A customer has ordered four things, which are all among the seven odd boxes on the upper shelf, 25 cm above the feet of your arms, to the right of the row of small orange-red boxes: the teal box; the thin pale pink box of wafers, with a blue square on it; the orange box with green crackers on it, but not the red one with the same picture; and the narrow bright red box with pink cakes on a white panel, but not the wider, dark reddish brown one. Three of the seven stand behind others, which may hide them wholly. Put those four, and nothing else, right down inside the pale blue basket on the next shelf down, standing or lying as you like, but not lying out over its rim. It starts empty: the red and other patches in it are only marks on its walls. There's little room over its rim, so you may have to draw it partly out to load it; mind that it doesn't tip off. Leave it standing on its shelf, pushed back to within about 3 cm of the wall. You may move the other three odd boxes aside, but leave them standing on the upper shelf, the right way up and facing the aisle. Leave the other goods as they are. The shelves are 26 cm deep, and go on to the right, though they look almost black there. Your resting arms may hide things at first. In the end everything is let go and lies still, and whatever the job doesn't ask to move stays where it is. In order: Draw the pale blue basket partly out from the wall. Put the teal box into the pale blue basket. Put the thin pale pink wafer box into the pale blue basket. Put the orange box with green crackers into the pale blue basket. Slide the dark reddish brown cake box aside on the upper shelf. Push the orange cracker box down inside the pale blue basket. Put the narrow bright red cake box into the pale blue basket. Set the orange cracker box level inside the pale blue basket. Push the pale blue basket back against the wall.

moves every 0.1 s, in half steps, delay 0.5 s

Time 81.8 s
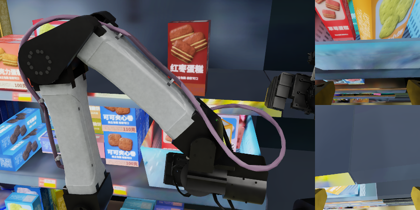C522 R571560385505553585596520481093 L523598387513553584599503483080

L501504489493500498500
L501504489495500497500
L501502492
L501502494
hold
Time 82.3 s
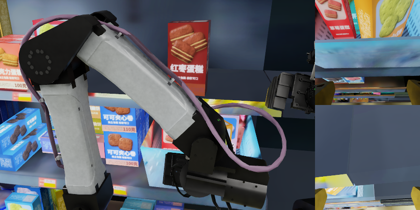C522 R572560386507553585597518481093 L523597386513552584599502484080

hold
hold
hold
hold
hold
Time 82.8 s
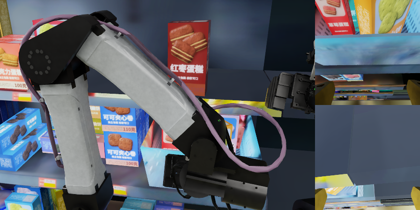C522 R572560386506553585597518482093 L523598385513554583599501484080

hold
hold
hold
hold
hold
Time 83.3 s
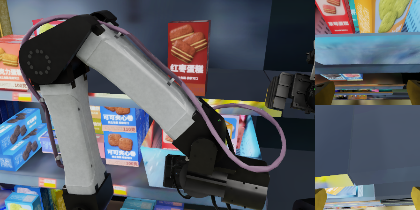C522 R572560386506553585597518482093 L523598384513554583599501484080

hold
hold
hold
hold
hold
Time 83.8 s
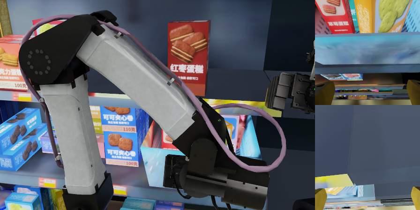C522 R572560386506553585597518482093 L523598384513554583599501484080

done
